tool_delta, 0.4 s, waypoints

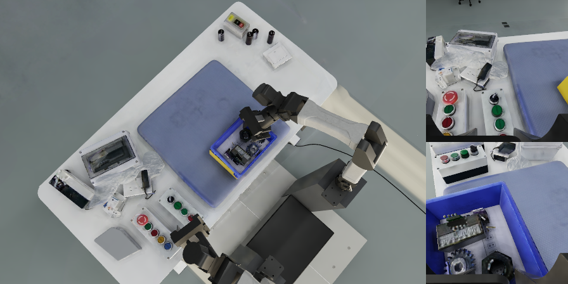R 132 1143 315, -63 71 -33, -46 0 89, 56. L -88 1098 -1, -52 50 69, 80 0 60, 51. Camera 1292, 0 97 24, 100 0 0

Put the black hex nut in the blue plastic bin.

R532499468501499501499 L500500500500500500499
